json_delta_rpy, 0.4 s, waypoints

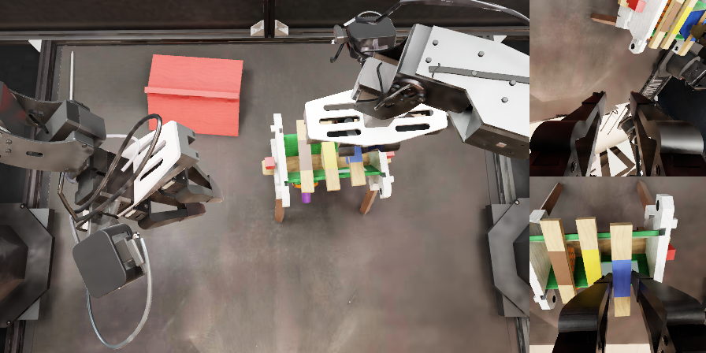R 149 -116 202, -1 1 -100, 8 -100 -1, 16. L 67 72 260, -20 -61 -77, 38 -77 51, 22. Camera 4 -1 705, 20 1 -98, -1 -100 -1

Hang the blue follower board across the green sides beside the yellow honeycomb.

{"right": {"position": {"x": 0.8, "y": 0.0, "z": -5.4}, "rotation": {"roll": -0.5, "pitch": -0.3, "yaw": 0.5}, "grip": 0.00}, "left": {"position": {"x": -35.8, "y": 30.7, "z": -13.8}, "rotation": {"roll": 10.5, "pitch": -4.1, "yaw": 4.1}, "grip": 0.40}}
